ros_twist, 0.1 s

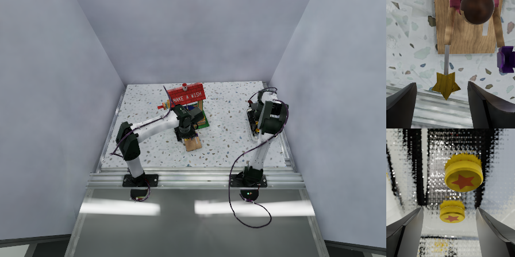R 340 -418 17, -10 -2 -99, 18 -98 0, 52. L 204 36 129, 25 9 -96, 28 -96 -2, 50. Camera -208 -47 932, 51 5 -86, 1 -100 -5

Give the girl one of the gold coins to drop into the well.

right_twist: {linear: {x: 0.000, y: 0.000, z: 0.000}, angular: {x: 0.00, y: 0.00, z: 0.00}}
right_gripper: {position: 0.048}
left_twist: {linear: {x: 0.000, y: 0.000, z: 0.000}, angular: {x: 0.00, y: 0.00, z: 0.00}}
left_gripper: {position: 0.045}
